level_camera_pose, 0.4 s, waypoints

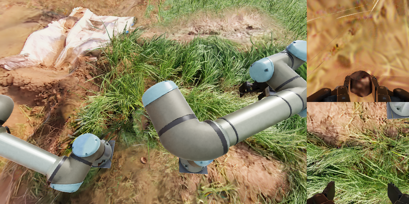R 499 664 394, 1 100 0, -99 1 14, 87. L -1057 1132 291, 13 96 -25, -59 -13 -80, 36. Camera 1142, 1 88 48, 100 -1 0
R625666349501600500401501514087 L236783323513596475441487420036

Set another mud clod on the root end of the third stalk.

R625666348501600500401501514088 L236769325513596475441487420000
